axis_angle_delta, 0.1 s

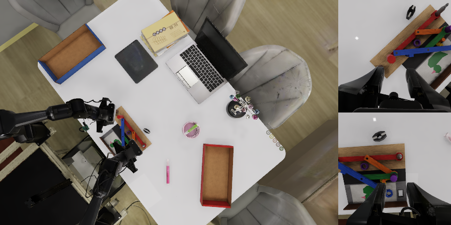R 321 -109 103, 21 1 -98, -6 -100 -2, 34. L 356 85 93, 21 -30 -93, -74 -67 5, 36. Camera 533 -142 1063, 6 7 -100, 77 -64 0

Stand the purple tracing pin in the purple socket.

right position: 1.3 0.3 -0.9; rotation: -0.37 -0.65 0.67 7.4; gripper: 3.5
left position: 1.3 -0.1 0.4; rotation: 0.07 -1.00 0.00 3.6; gripper: 3.7
